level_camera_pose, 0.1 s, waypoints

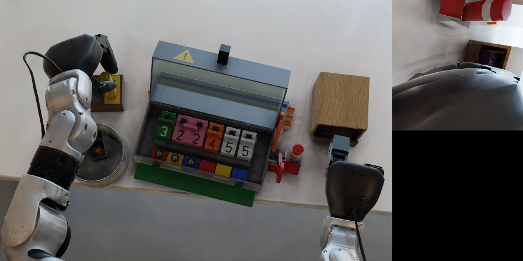R 236 993 263, -9 75 66, -6 -67 74, 0, tips -28 81 130, -25 84 122, -56 38 53. L -139 913 374, 52 85 1, -2 -1 100, 14, tips 28 72 126, 28 93 123, 58 42 50. Camera 1020, 0 95 30, 100 0 0
R559748316491575566494433574000t500500500i500500500m500500500 L465728344552585501498499600014t500500500i500500500m500500500

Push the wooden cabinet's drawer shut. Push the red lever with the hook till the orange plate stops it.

R559748319491575566494434575000 L465725343552586501499500600000
